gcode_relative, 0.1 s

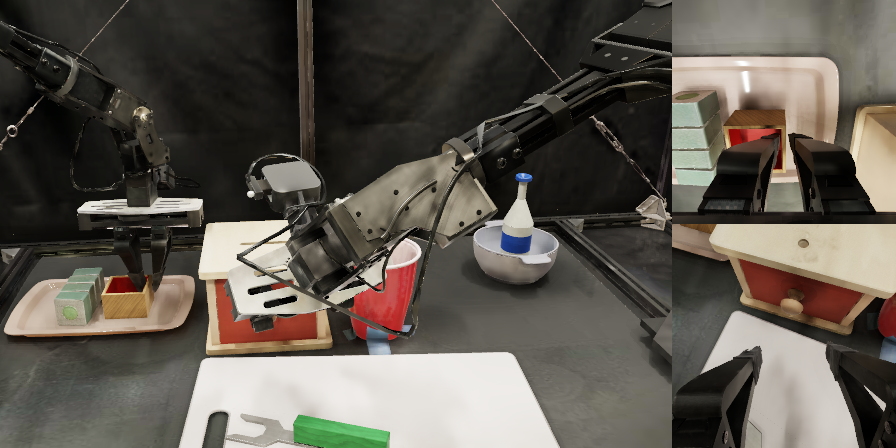R 46 55 88, 69 25 -68, 34 -94 0, 50. L 234 224 36, -5 -1 -100, -4 -100 1, 7. Camera -585 74 441, 92 -11 -37, -12 -99 0

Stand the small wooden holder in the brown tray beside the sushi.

T1 G91 G1 X-9.2 Y-4.3 Z0.0 A-0.3 B0.6 C3.5 S50.2
T2 G91 G1 X-0.3 Y-0.4 Z0.3 A0.0 B0.0 C0.0 S20.2
